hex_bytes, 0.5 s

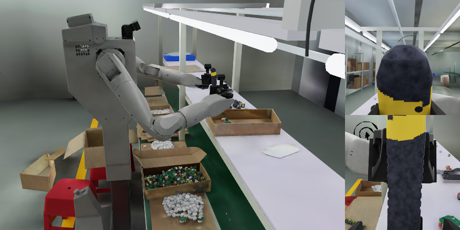R 266 482 1825, -18 -7 98, 98 0 18, 60. L 257 427 1889, 18 -46 -87, -98 -2 -19, 34. Camera 1115, 0 34 94, 100 0 0

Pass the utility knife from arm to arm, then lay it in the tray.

8097F89197F97F880156E800800800800800800FFF
